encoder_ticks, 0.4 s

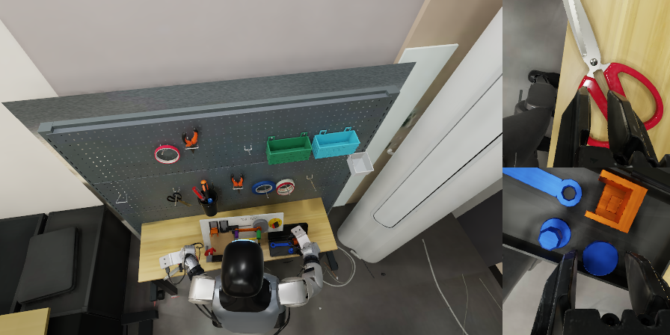R joints -24 -30 12 35 -1 39 38, 266 -244 32, 28 14 -95, 47 -88 1, 35. L joints -14 1 42 3 -62 24 78, 166 318 53, -7 36 -93, 98 21 0, 16. Camera -149 -17 1328, 57 2 -82, 4 -100 0
1778,1708,2186,2449,2036,2491,2482,35,1892,2065,2524,2085,1347,2324,2938,16

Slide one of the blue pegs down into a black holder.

1776,1712,2190,2452,2035,2488,2483,36,1886,2071,2530,2083,1335,2334,2944,15
